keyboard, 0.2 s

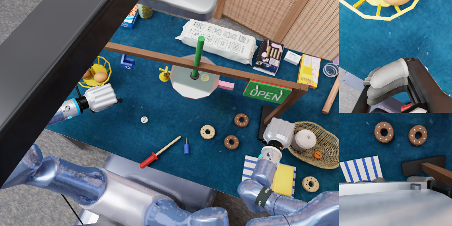R 355 938 252, -5 99 9, 40 -7 92, 39, tips -23 77 135, -29 134 135, -29 83 76, -47 87 73, -63 88 64. L -231 966 391, 8 100 0, 93 -7 35, 41, tips 33 79 135, 38 138 133, 36 85 76, 53 87 71, 70 91 66. Camera 1083, 0 94 35, 100 0 0

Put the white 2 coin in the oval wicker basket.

R> a30 f10 w4 k1 q4 j1 z9 L> a3 r1 z6
